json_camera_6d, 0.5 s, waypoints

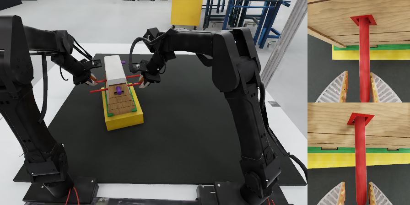R -54 -81 723, -51 54 67, -26 -84 48, 19. L -263 -93 734, 35 36 86, 26 85 -46, 19. Camera 563, 0 -76 -65
{"right": {"position": [-0.054, -0.081, 0.723], "rotation": [-0.824, -0.072, -0.563, -0.257, -0.837, 0.482], "gripper": 0.019}, "left": {"position": [-0.263, -0.093, 0.734], "rotation": [0.898, -0.391, -0.201, 0.265, 0.846, -0.464], "gripper": 0.019}}

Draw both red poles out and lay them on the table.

{"right": {"position": [-0.058, -0.084, 0.721], "rotation": [-0.811, -0.069, -0.580, -0.260, -0.846, 0.465], "gripper": 0.020}, "left": {"position": [-0.262, -0.093, 0.729], "rotation": [0.897, -0.395, -0.198, 0.264, 0.839, -0.476], "gripper": 0.020}}
